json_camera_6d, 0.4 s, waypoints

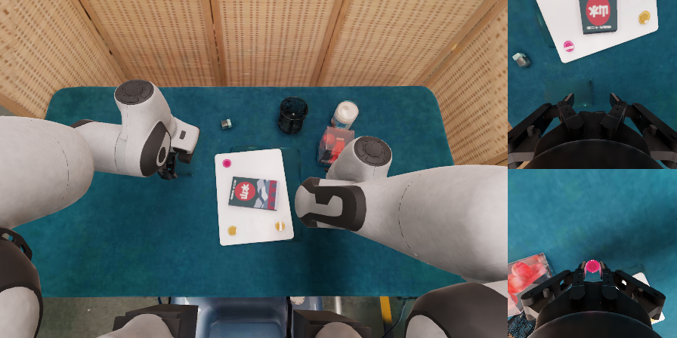R 215 82 831, -1 35 94, -44 84 -32, 27. L -220 -19 820, -1 38 93, -22 90 -37, 74. Camera 860, 0 -37 -93
{"right": {"position": [0.215, 0.082, 0.831], "rotation": [0.898, 0.416, -0.144, -0.440, 0.838, -0.324], "gripper": 0.027}, "left": {"position": [-0.220, -0.019, 0.820], "rotation": [0.976, 0.203, -0.076, -0.216, 0.904, -0.369], "gripper": 0.074}}

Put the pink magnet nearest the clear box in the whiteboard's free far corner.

{"right": {"position": [0.091, -0.021, 0.880], "rotation": [0.890, 0.424, -0.170, -0.457, 0.825, -0.333], "gripper": 0.000}, "left": {"position": [-0.220, -0.019, 0.820], "rotation": [0.976, 0.203, -0.075, -0.216, 0.904, -0.370], "gripper": 0.074}}
